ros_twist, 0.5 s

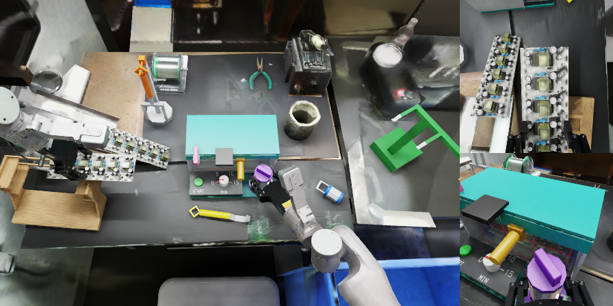R 433 -124 78, 81 40 -42, 44 -90 1, 46. L 443 313 171, 2 -24 -97, -100 6 -4, 52. Camera 150 -1 865, 41 -4 -91, -3 -100 3

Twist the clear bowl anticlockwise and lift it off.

right_twist: {linear: {x: 0.001, y: -0.002, z: 0.000}, angular: {x: 0.00, y: -0.01, z: 0.36}}
right_gripper: {position: 0.036}
left_twist: {linear: {x: -0.023, y: 0.118, z: -0.010}, angular: {x: 0.00, y: -0.01, z: -0.06}}
left_gripper: {position: 0.012}
